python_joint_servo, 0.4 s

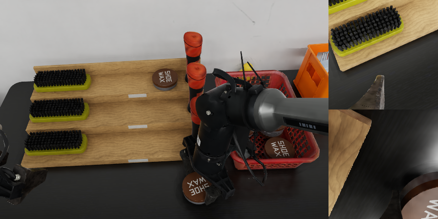R joints 42 115 -78 9 59 99, 263 -27 26, -11 12 -99, -89 -46 5, 65. L joints 26 56 -36 -40 53 67, 243 290 164, 56 -28 -78, -44 -90 1, 82. Camera 0 34 569, 66 2 -75, -3 -100 -4
right.servo_j([0.737, 2.009, -1.370, 0.156, 1.030, 1.736])
right.gripper.move(0.065)
left.servo_j([0.450, 0.976, -0.635, -0.707, 0.925, 1.162])
left.gripper.move(0.082)

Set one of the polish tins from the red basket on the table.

right.servo_j([0.733, 1.997, -1.386, 0.161, 1.030, 1.742])
right.gripper.move(0.055)
